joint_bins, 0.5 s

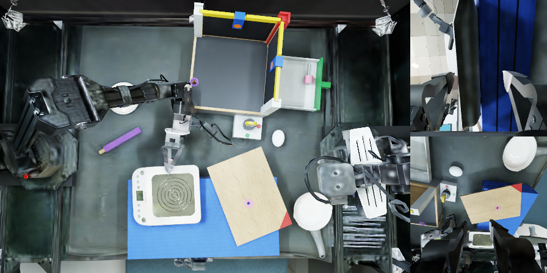R joints 6 -39 23 1 86 -1, -33 -256 297, -5 31 -95, -99 -14 1, 32. L joints 24 42 3 -62 103 51, -35 85 92, -98 12 -16, 16 -3 -99, 63. Camera -4 5 848, 8 -2 -100, 0 -100 2

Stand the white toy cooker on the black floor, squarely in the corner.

128 128 128 128 128 128 126 128 127 128 127 130 127 0
